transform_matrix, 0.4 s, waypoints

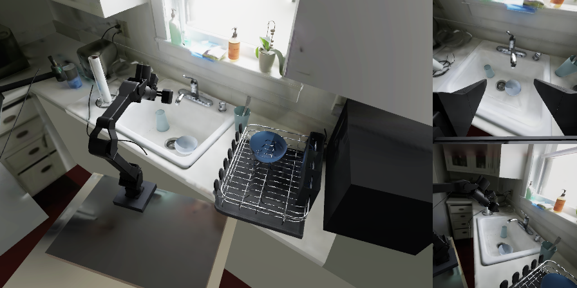R 356 9 273, 76 3 -65, 4 -100 1, 86. Camera -546 -543 1000, 67 20 -71, 29 -96 0
matrix: 0.645 0.037 0.763 0.356 0.028 -0.999 0.025 0.009 0.764 0.005 -0.646 0.273; gripper: 0.086

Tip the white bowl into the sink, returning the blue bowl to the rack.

matrix: 0.645 0.040 0.763 0.355 0.032 -0.999 0.025 0.010 0.763 0.008 -0.646 0.273
